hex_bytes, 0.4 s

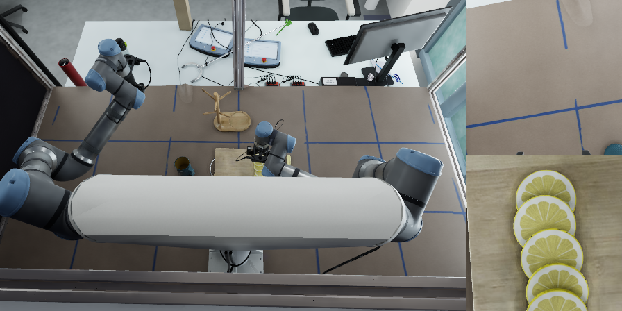R 116 1485 675, -1 100 0, -99 -1 12, 76. L -491 1142 842, -1 100 0, 98 1 -18, 60. Camera 1516, -2 91 42, 100 2 0

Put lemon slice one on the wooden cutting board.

8008008008008008002A880080080080080080050E
